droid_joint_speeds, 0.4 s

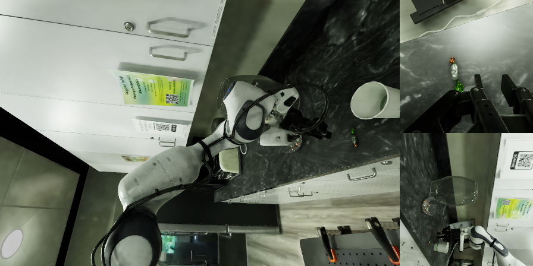R joints -38 22 19 -124 -3 128 10, 464 -139 72, -25 19 -95, 47 88 6, 31. Camera 131 -597 552, 54 83 -13, 0 -16 -99

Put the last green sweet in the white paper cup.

[0.02, 0.18, -0.11, 0.25, -0.11, -0.29, 0.04, 0.65]
